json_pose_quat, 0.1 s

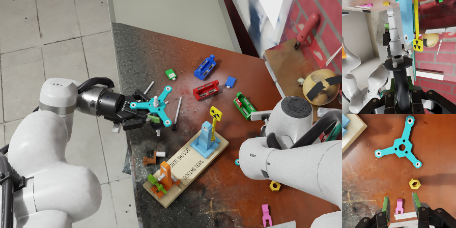R 387 -327 113, -1 0 -100, -5 -100 0, 46. L 581 -46 219, -50 -87 0, 87 -50 -1, 23. Camera 2 62 1208, 50 -13 -86, -25 -97 0
{"right": {"position": [0.387, -0.327, 0.113], "rotation": [0.001, 1.000, -0.027, -0.003], "gripper": 0.046}, "left": {"position": [0.581, -0.046, 0.219], "rotation": [0.352, 0.610, 0.354, -0.615], "gripper": 0.023}}

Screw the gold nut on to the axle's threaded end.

{"right": {"position": [0.378, -0.341, 0.093], "rotation": [-0.002, 0.999, 0.034, -0.001]}, "left": {"rotation": [0.353, 0.610, 0.355, -0.614], "gripper": 0.000}}
